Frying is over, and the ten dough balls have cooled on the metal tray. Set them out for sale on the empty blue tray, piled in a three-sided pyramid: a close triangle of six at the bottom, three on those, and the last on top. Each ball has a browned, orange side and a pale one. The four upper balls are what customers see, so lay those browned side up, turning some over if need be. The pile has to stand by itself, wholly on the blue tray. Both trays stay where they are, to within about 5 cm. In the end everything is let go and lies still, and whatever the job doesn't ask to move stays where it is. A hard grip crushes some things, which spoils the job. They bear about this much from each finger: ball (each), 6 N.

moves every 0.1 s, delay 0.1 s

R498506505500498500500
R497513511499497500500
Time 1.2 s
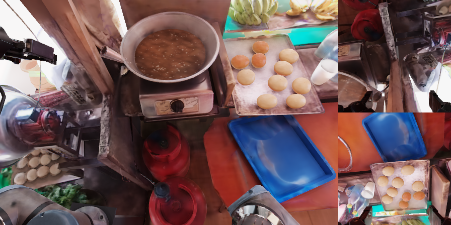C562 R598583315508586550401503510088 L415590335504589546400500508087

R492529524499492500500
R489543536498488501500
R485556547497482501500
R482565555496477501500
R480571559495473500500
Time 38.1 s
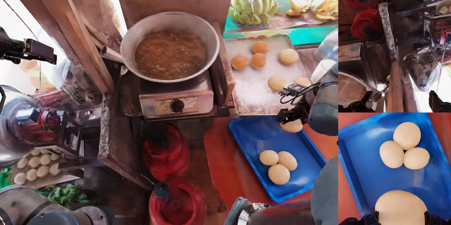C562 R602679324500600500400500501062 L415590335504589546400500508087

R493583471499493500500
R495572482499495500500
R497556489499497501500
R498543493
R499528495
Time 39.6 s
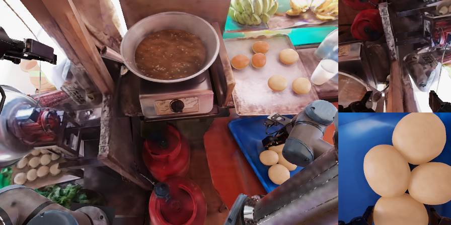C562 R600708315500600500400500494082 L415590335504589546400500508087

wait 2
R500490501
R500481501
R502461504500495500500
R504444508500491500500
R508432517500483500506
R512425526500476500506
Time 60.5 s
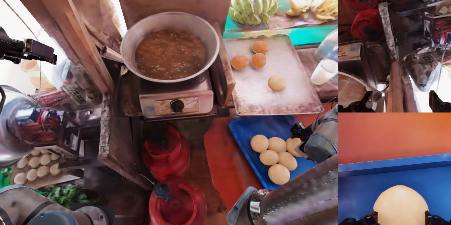C562 R618705312500600500523500403064 L415590335504589546400500508087

R499508498500500500521
R499504499500500500521
R499502499500500500521
R499501499500500500521
R499500499500500500513
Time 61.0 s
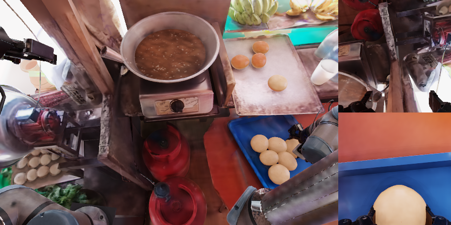C562 R618708312500600500524500403079 L415590335504589546400500508087

hold
hold
hold
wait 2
R500490500
R500482500
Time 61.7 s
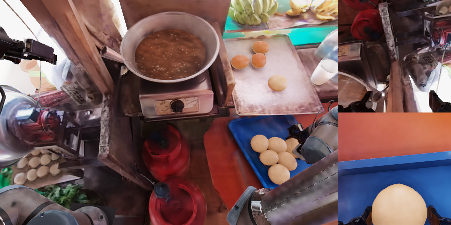C562 R617708312500600500524500403085 L415590335504589546400500508087

R499460502500502500500
R498441504500505501500
R493424516500509502500
R488412526500512503500
R480411541499515504500
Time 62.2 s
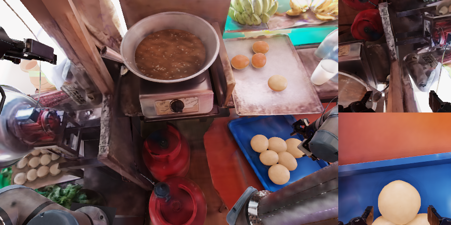C562 R617695313499600500520500402085 L415590335504589546400500508087

R473413552499517504500
R466425565499519505500
R461435574500520505500
R458449582500522506500
R455460588500522506500
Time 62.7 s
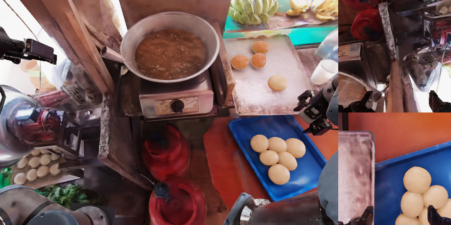C562 R609671329494600500502500400085 L415590335504589546400500508087

R453472592500523506500
R452479594501523506500
R451486596501523506500
R451491597501523506500
R450495598501522506500
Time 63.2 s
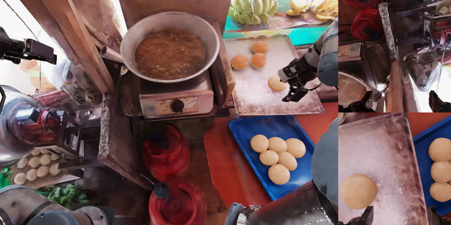C562 R596662356489599503479500402085 L415590335504589546400500508087

R450498598502521506500
R450501597502520505500
R450503596502519505500
R455507587502516504500
R459510578501513504500
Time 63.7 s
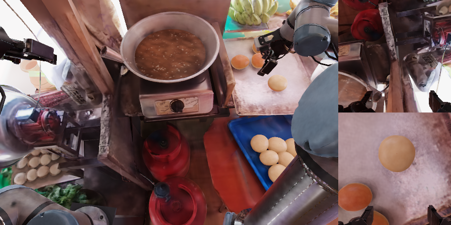C562 R581661386484598508458500409085 L415590335504589546400500508087

R467513560501510503500
R475515545500507502500
R483513528500505501500
R490510517
R494506509
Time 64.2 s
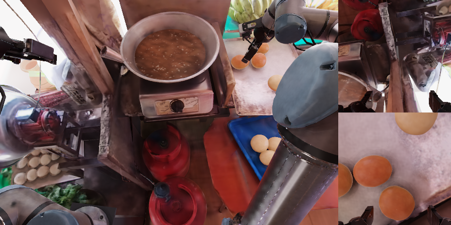C562 R572664403483598510449500414085 L415590335504589546400500508087

R497504505
R498503503
R499502502
hold
hold
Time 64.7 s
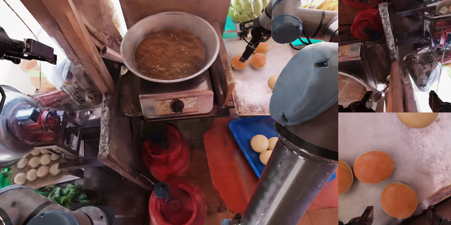C562 R571665404483598511448500415085 L415590335504589546400500508087

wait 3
R500508500
R499517500
R497530502
R495541502
R494541502
R494537502
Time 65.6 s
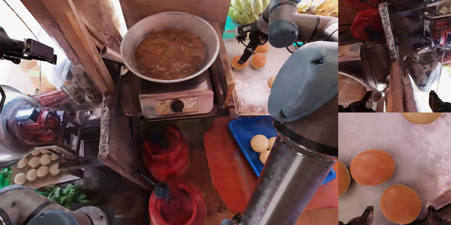C562 R571671405483598511448500415085 L415590335504589546400500508087

R496527501500500500470
R497518500500500500470
R498511500500500500470
R498507499
R499505499500500501479
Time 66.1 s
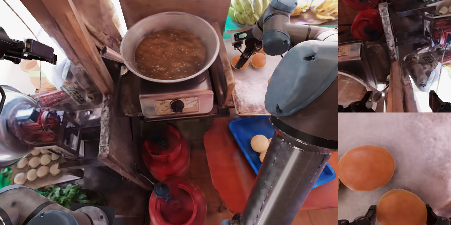C562 R569679406483598511448500415069 L415590335504589546400500508087

R499504499500500501494
R499494499
R499484499
R500466499
R501450500
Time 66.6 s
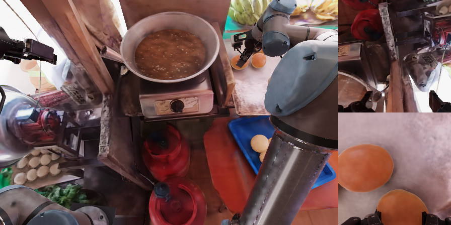C562 R569679405482598511448500415056 L415590335504589546400500508087

R501447502
R501451502
R501463501
R501475501
R501484501
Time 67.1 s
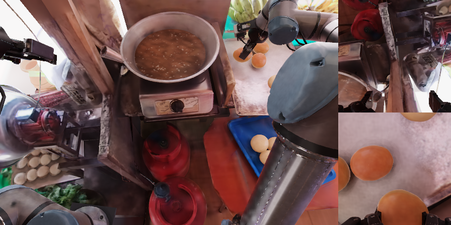C562 R569667405482598510448499415056 L415590335504589546400500508087

R501489501
R501492501
R501494501
R501496501
hold
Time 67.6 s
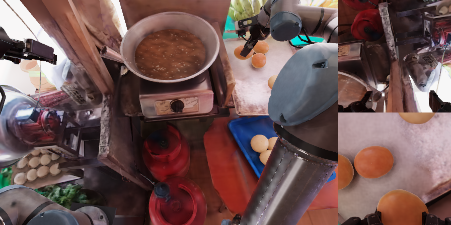C562 R569664405482598511448500415056 L415590335504589546400500508087

hold
hold
R500502500
R500502500
R500502500
R500502500
R500502500
R499502500
R499502500
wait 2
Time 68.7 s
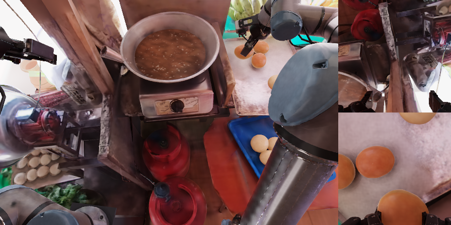C562 R569663406482598511448500415056 L415590335504589546400500508087

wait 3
R503499490
R505500481
R511500457
R517499437500501499500
R522501415
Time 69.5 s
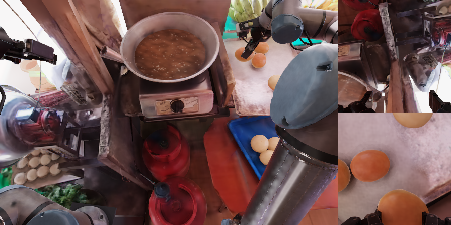C562 R570664401482598511448500415056 L415590335504589546400500508087

R526503400500502499500
R528506391
R529509385500503500500
R529512383500503500500
R529515382500503500500
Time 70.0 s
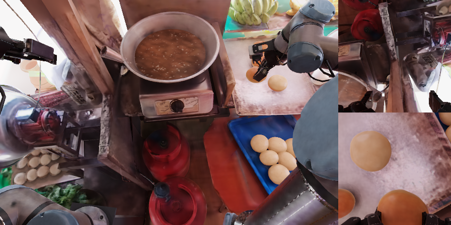C562 R578665372483598511446500416056 L415590335504589546400500508087

R528519383500503500500
R528522383500503500500
R527526384500503500500
R527529385501503500500
R526535386501503500500
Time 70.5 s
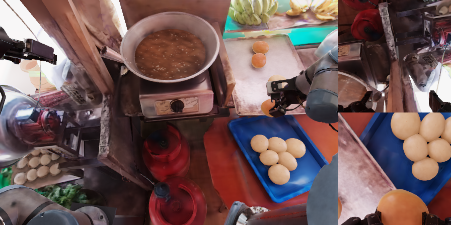C562 R587671337483598511444499417056 L415590335504589546400500508087

R525539388
R523546398
R520551408500502500500
R514553433
R509553455
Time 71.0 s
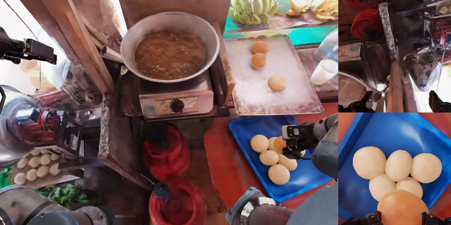C562 R595683305483598512442500419056 L415590335504589546400500508087

R504545474
R501538486
R500526493
R500516496
R500509498500500500521
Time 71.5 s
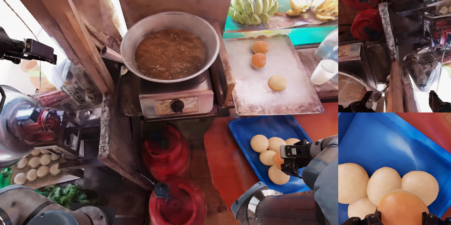C562 R597696297483598512441500419056 L415590335504589546400500508087

R500504498500500500521
R500502499500500500521
R500501499500500500521
R500500499500500500513
hold
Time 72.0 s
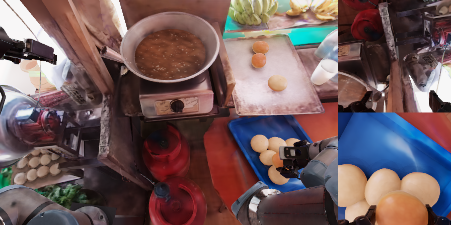C562 R597697296483598512441500419077 L415590335504589546400500508087

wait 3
R501490499
R503480498
R505466505501501500500
R508454513501502501500
R508450538502505502506
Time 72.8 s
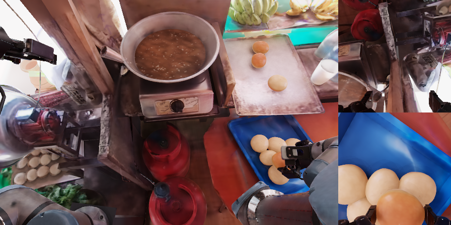C562 R597693296483598512441500419076 L415590335504589546400500508087

R506449562502507503506
R504453585503509504506
R502458600504511504506
R500465609505513505500
R499469614505514505500
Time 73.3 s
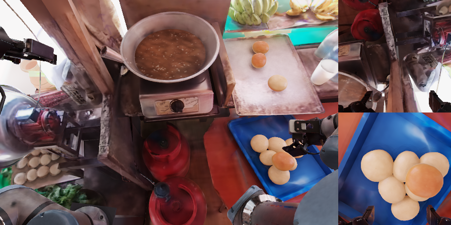C562 R599679314482597516435500424083 L415590335504589546400500508087

R499473617506515506500
R499476619506515506500
R499478619506515506500
R499480620507515506500
R498481620507515505500
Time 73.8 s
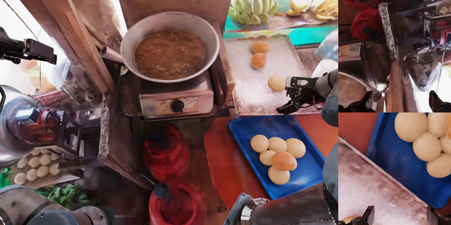C562 R600671349479595524424500435083 L415590335504589546400500508087

R498483620507515505500
R498484620507515505500
R498486620507515505500
R498488620507514504500
R498490619506513504500
